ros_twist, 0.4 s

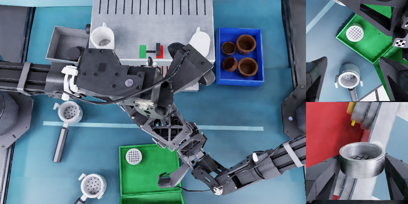R -16 -24 159, 79 61 -6, -17 31 94, 43. L -59 12 256, -1 -1 -100, -70 -72 1, 54. Camera -173 -2 801, 27 1 -96, 2 -100 -1

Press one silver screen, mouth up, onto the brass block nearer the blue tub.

right_twist: {linear: {x: 0.048, y: -0.035, z: -0.038}, angular: {x: 0.95, y: 0.54, z: -0.14}}
right_gripper: {position: 0.000}
left_twist: {linear: {x: -0.004, y: 0.002, z: -0.009}, angular: {x: 0.01, y: 0.00, z: 0.03}}
left_gripper: {position: 0.055}
